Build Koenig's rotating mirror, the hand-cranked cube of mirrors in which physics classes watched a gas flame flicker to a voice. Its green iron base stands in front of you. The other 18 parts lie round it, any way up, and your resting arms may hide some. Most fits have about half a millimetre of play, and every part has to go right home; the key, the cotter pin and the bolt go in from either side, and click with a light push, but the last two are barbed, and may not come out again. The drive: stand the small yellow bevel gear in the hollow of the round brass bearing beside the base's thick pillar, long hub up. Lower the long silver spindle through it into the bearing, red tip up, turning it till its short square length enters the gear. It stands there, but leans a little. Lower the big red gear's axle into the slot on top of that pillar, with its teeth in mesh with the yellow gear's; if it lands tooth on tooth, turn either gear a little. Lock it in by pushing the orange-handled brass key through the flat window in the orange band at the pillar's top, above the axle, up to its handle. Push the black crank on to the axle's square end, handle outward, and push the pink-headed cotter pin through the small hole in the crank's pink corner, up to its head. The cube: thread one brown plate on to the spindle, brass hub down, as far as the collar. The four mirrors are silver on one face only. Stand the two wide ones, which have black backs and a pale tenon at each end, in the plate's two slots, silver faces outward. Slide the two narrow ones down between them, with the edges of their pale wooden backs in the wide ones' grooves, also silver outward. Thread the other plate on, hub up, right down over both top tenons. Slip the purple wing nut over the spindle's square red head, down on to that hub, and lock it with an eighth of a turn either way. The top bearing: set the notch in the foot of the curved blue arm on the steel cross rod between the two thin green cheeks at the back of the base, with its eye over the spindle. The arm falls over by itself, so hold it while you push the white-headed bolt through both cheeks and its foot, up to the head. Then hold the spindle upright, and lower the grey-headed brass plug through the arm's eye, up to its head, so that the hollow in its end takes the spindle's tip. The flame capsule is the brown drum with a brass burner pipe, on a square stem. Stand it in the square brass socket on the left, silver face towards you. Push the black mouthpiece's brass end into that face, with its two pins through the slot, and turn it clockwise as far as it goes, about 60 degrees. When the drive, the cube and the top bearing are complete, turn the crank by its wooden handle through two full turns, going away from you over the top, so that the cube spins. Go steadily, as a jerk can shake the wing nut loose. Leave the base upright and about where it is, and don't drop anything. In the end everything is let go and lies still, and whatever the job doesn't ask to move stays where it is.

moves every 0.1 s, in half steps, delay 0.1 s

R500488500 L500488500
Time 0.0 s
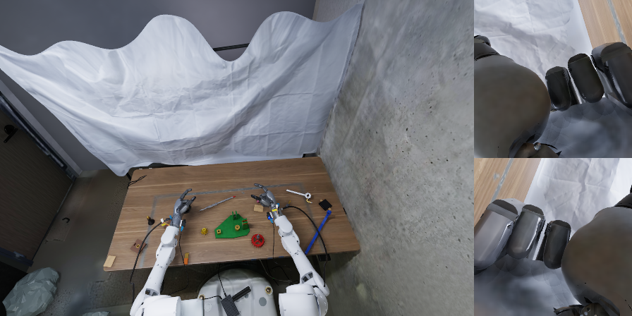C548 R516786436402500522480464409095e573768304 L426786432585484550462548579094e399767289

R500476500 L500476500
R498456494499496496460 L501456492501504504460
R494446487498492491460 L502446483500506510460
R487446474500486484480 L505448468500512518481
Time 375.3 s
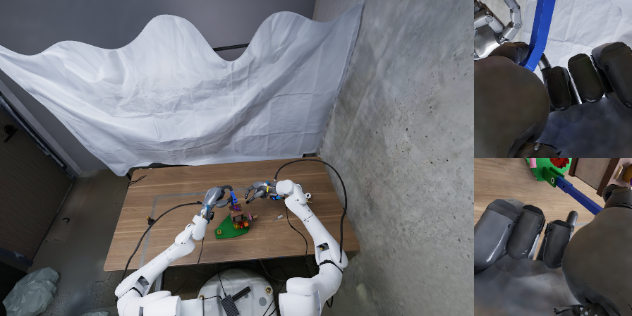C548 R506766412448570451508447415043e590741326 L486754416578548540470473592012e385753300

L500516500
L498514501
L500514500
L500514500
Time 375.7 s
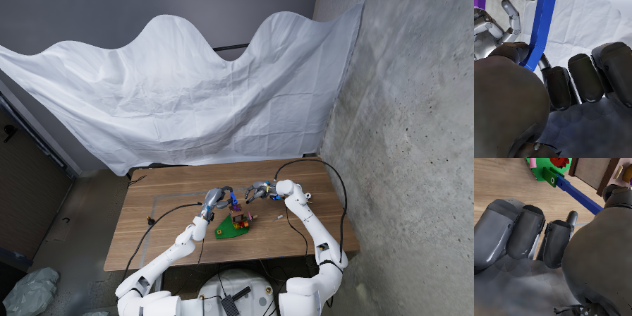C548 R506766412448570451508447415043e590741326 L486756416578548540470473592012e386754300

L500514500
L498514501
L498516501
L500514500
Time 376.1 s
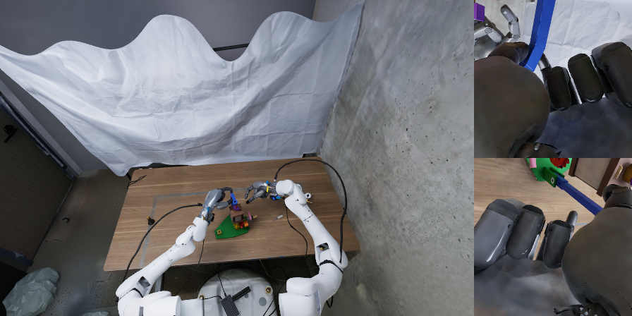C548 R506766412448570451508447415043e590741326 L486758416578548540470473591012e386754299

L500514500
L500514500
L500514500
L500514500
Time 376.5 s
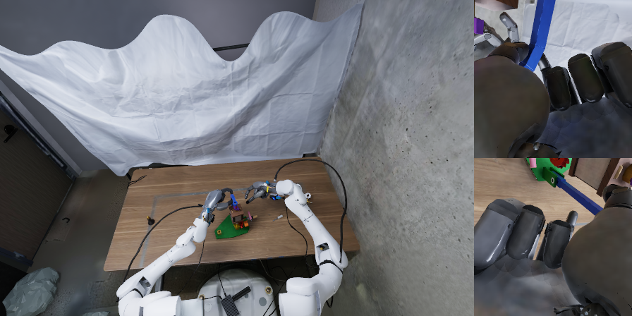C548 R506766412448570451508447415043e590741326 L486761416578548540470473592012e387755299

L498514501
L498514501
L500512500
L500510500
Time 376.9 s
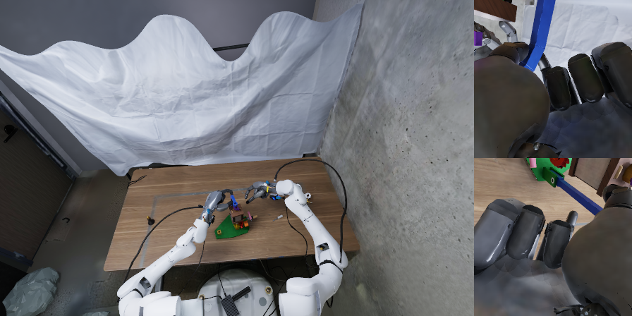C548 R506766412448570451508447415043e590741326 L486763416578548540470473591012e387755299

L500508500
L499506498
L499506498
L500506500
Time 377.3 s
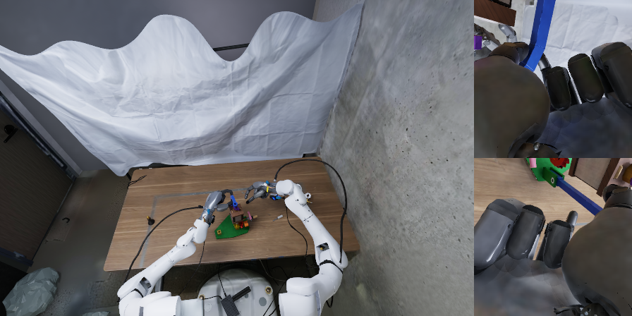C548 R506766412448570451508447415043e590741326 L486764416578548540470473591012e387755299

L500506500
L500506500
L500506500
L499506498
L499504498
L500504500
L500504500
L499504498
L499504498
L499504498
L499504498
L499504498
L500504500
L498504501
L498504501
L500504500
L500504500
L498504501
L498504501
L500504500
L500504500
L498504501
R510506500503498497483 L498504501
R518514500509496495483 L500504500
R540532501516490487493 L500504500
R555546501520484484500 L498504501
